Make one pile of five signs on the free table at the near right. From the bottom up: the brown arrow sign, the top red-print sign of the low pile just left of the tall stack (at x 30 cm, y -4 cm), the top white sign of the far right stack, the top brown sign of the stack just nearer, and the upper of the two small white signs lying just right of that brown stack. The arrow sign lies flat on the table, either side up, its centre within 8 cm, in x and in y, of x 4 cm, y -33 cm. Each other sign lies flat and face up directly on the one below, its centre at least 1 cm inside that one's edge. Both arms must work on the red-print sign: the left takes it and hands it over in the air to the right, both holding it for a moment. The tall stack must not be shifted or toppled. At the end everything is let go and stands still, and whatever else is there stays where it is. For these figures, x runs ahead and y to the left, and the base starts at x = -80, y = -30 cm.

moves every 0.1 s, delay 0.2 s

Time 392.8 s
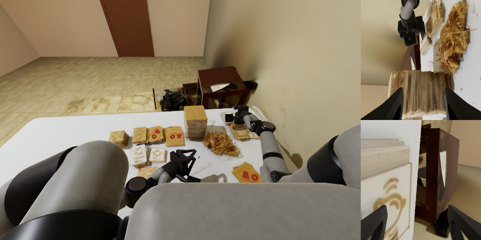C546 R585636401481549585489413547059e576596277 L516615314575520562500595469039e415567247

R515506495
R511506495
R509506495
R508506495
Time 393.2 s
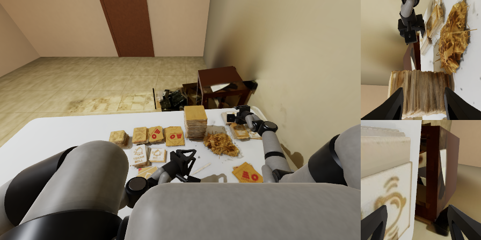C546 R588636401481549585489413547059e577595278 L516615314575520562500595469039e415567247

R507506495
R507506494
R507506495
R506505495
R503505496
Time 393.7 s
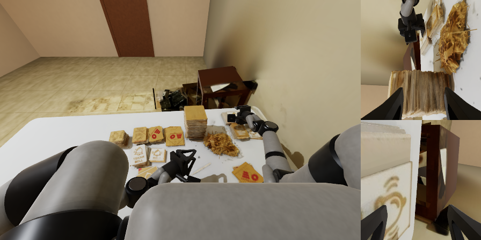C546 R589636401482549585489413547059e577595278 L516615314575520562500595469039e415567247

R502505497
R501505497
R501504497
R501497497
R501490497
R510486490500498500500
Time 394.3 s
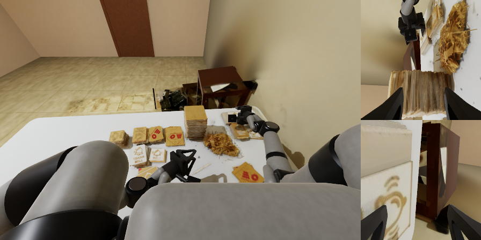C546 R590636400482549585489413548059e578595277 L516615314575520562500595469039e415567247

R518482485503495501500
R519484488503497500500
R516486491504497500500
R508487493505496501500
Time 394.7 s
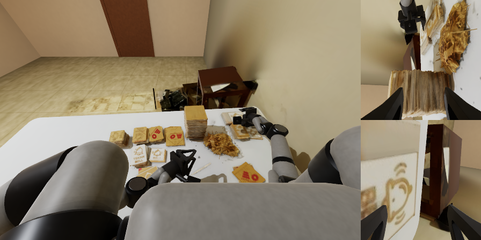C546 R598635393480550584489414549059e581596273 L516615314576520562500595469039e415567247

R511488493505496501500
R513490493504498500500
R508490496504498500500
R503489499504497501500
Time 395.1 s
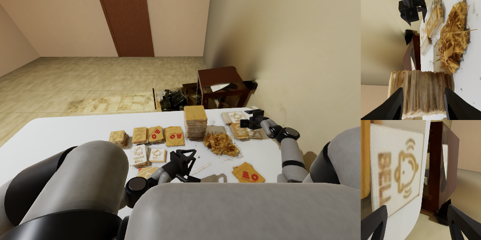C546 R602635389476548584487412547059e584596270 L516615314575520562500595469039e415567247

R503488501504498501500
R505488501504499501500
R503486502504498501500
R503487501504498500500
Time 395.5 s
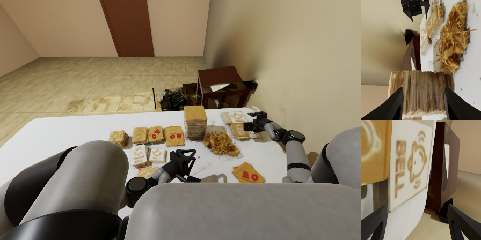C546 R604635386474547584487412545059e587595269 L516615314575520562500595469039e415567247

R503487502504498500500
R501486504504499500500
R499488505503499501500
R497487506503499501500
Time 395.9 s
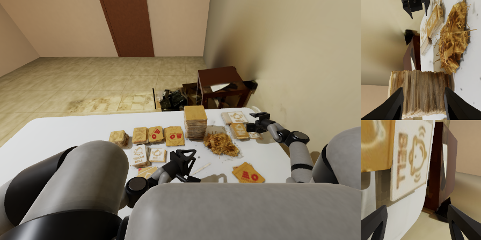C546 R606635385473547584486412544059e588594268 L516615314575520562500595469039e415567247

R497488506503499500500
R497487507503499500500
R497487506503499500500
R497490505
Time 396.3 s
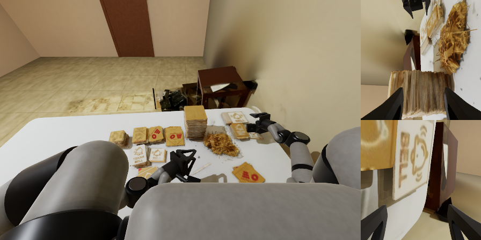C546 R606635384473547584486411544059e588594269 L516615314575520562500595469039e415567247

R497493503
R498496502
R498497501
R499498501
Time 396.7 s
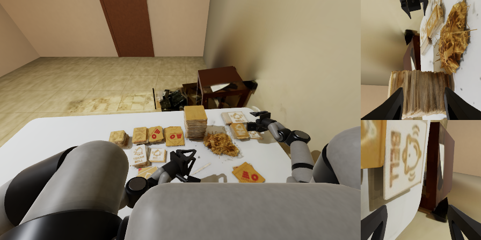C546 R606633385472545585486411543059e588594269 L516615314575520562500595469039e415567247

hold
hold
hold
hold
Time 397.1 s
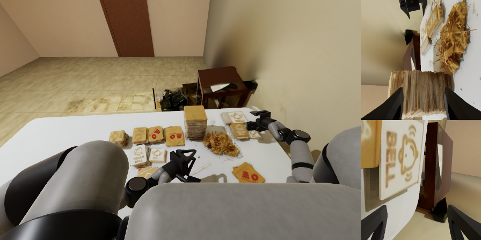C546 R606632386472544585486410542059e588594269 L516615314575520562500595469039e415567247

R498505500
R497509501
R497517501
R498522500
R501519500
